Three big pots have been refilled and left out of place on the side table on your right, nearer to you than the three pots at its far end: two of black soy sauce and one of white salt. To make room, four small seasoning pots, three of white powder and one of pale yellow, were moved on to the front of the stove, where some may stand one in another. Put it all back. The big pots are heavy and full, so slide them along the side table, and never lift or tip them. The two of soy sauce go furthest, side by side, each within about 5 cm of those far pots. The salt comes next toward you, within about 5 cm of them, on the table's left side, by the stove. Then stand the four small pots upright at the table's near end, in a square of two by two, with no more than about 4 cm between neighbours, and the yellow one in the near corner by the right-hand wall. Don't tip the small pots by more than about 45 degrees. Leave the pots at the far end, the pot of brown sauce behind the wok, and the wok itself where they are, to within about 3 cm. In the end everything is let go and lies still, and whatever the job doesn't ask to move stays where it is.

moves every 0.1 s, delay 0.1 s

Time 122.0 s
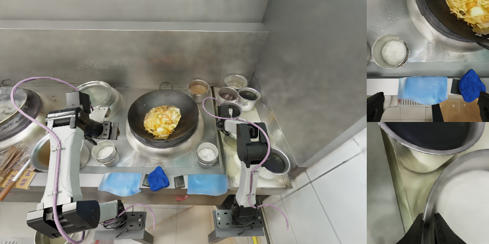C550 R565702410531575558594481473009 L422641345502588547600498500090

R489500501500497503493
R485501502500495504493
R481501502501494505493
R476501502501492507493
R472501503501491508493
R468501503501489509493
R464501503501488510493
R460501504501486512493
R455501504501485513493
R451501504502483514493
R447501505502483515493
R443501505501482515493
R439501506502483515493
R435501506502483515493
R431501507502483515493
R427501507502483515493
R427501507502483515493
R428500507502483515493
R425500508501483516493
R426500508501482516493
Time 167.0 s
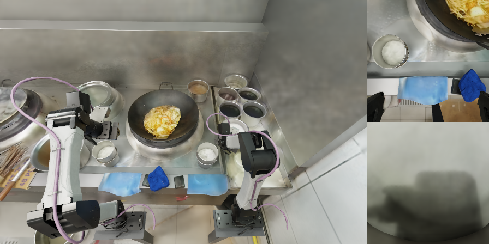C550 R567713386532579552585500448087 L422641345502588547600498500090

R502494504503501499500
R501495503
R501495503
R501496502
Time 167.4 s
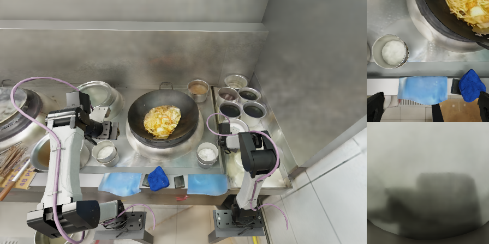C550 R567713386532579553585500447087 L422641345502588547600498500090

R500497501
R500497501
R500497501
R500497501
R500498500
R500497501
R500498501
R500498501
R500498500
R500498501
R500498500
R503498503
R506498506
R508498508
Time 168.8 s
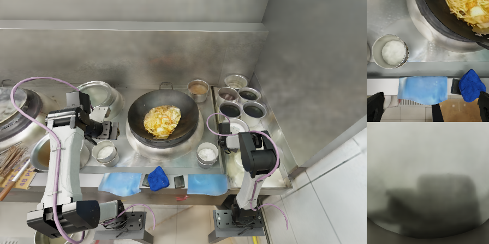C550 R567712387533578553585500447087 L422641345502588547600498500090

R509499509
R508501508
R506504507
R505507506
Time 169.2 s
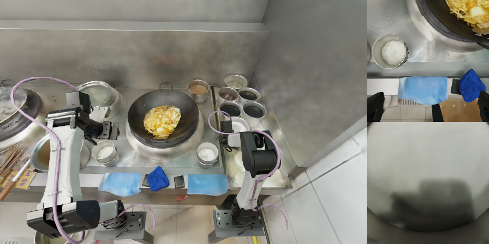C550 R570709390535576555584500446087 L422641345502588547600498500090

R504510505497499502500
R502512503497498502500
R500513500497498503500
R498514498496498503500
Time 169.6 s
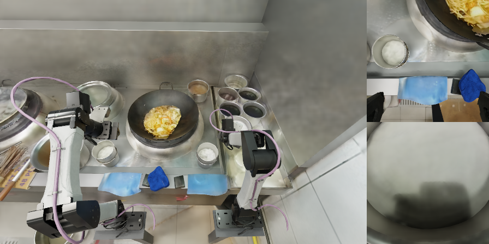C550 R572708392536575556584500446087 L422641345502588547600498500090

R496515497496498503500
R496515497496498503500
R496515497496498503500
R497515497496498503500
R496515496496498503500
R496514496496498503500
R496514496496498503500
R496514496496498503500
R496515496496498503500
R496514496496498503500
R489515486496498503500
R482517477496498504500
R479508472496498503500
R476500467495498503500
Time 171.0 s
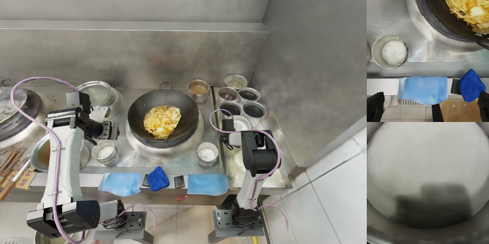C550 R572708392536574557584501445087 L422641345502588547600498500090

R476490463492498503500
R476489459489497503500
R474492456485496503500
R472492456484494503500
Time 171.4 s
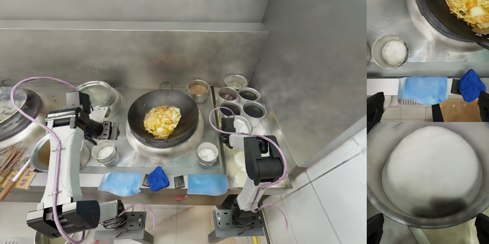C550 R570696391537568563582507443087 L422641345502588547600498500090

R462503452475490504500
R454514450467485505500
R449527449460482505500
R460536448463484505500
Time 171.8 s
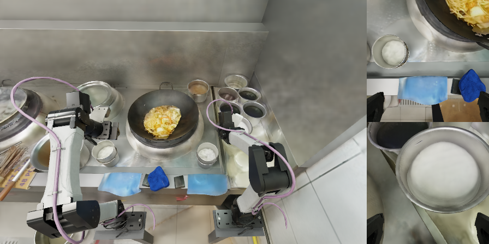C550 R562683390533569564585508448087 L422641345502588547600498500090

R472543448467488504500
R482548448470491503500
R472545450467488504500
R457544450463483505500
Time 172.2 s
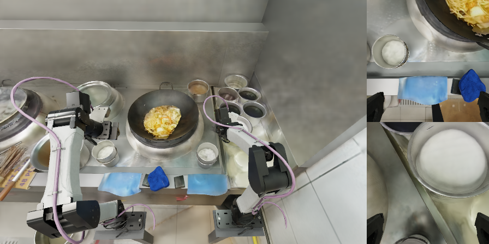C550 R558683388529575559588504452087 L422641345502588547600498500090

R459542453465484505500
R454543449462482505500
R468543446465486503500
R461544446465486503500
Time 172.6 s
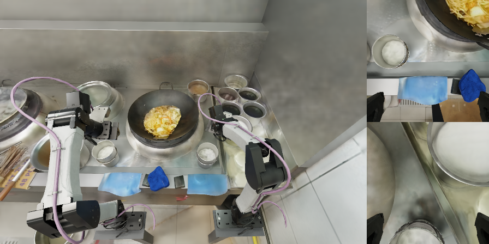C550 R548685387522582553592501460087 L422641345502588547600498500090

R468542446468488503500
R461542446467487503500
R460541445467488503500
R467538446470490502500
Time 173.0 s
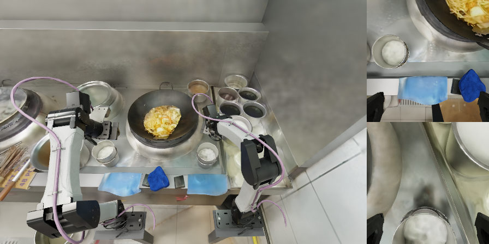C550 R540688385516587546595499468087 L422641345502588547600498500090

R476536446472492501500
R480536445473494500500
R477536447474495500500
R473536447474494500500
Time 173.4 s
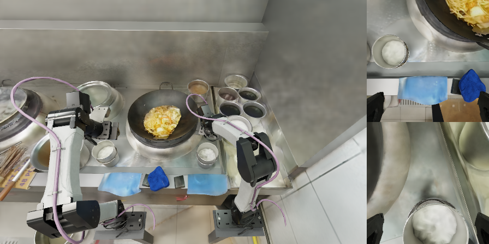C550 R533690384513589543596499472087 L422641345502588547600498500090

R475536447475495499500
R481534447475496499500
R485533448476496499500
R488532449476496498500
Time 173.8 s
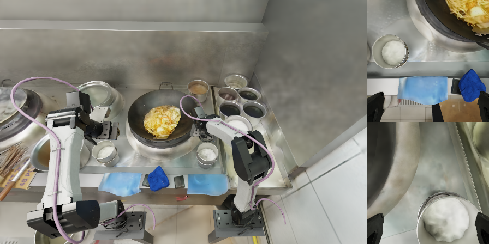C550 R526692382511590542597500474087 L422641345502588547600498500090

R489532449476496498500
R488532449476496497500
R488532448476495497500
R492531448476495497500
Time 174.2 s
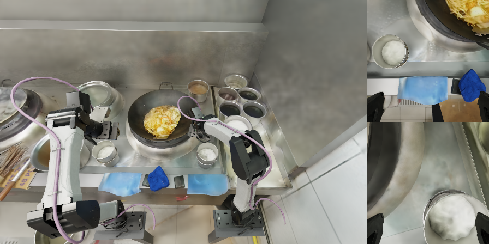C550 R523692382510590541596501474087 L422641345502588547600498500090

R496530449476496497500
R499529449476496497500
R499530449476496496500
R499530449476496496500
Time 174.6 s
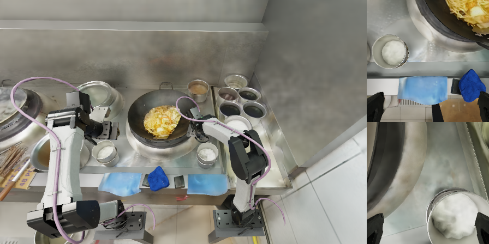C550 R522692382510591541597501474087 L422641345502588547600498500090

R499530449476496496500
R501528452477496496500
R505522458480497496500
R510516465484499496500
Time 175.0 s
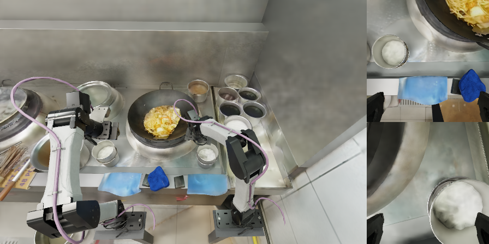C550 R519697377509594534597499477087 L422641345502588547600498500090

R511511473488499496500
R509506481491500496500
R507502487494500497500
R505500493497500497500
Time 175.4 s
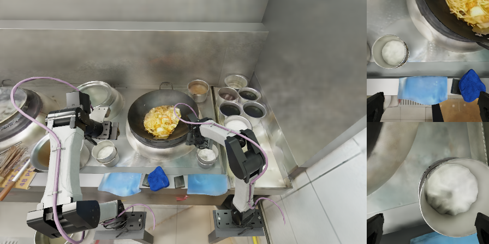C550 R521700370510596524597495478087 L422641345502588547600498500090

R503499497
R502498500
R501498501
R500498502
